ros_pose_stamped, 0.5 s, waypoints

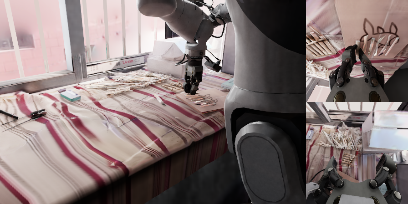R 459 -243 224, 82 13 -56, 14 -99 -3, 121. L 323 -118 29, 0 0 -100, -96 27 0, 4. Camera -286 621 397, 69 -60 -40, -65 -76 1
right_pose: {position: {x: 0.4592, y: -0.2427, z: 0.2243}, orientation: {x: -0.880, y: -0.053, z: -0.469, w: 0.044}}
right_gripper: {position: 0.1206}
left_pose: {position: {x: 0.3233, y: -0.1177, z: 0.0295}, orientation: {x: -0.603, y: 0.798, z: 0.000, w: 0.001}}
left_gripper: {position: 0.0038}

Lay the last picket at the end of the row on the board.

left_pose: {position: {x: 0.3218, y: -0.1193, z: 0.0227}, orientation: {x: -0.601, y: 0.799, z: 0.000, w: 0.000}}
left_gripper: {position: 0.0000}
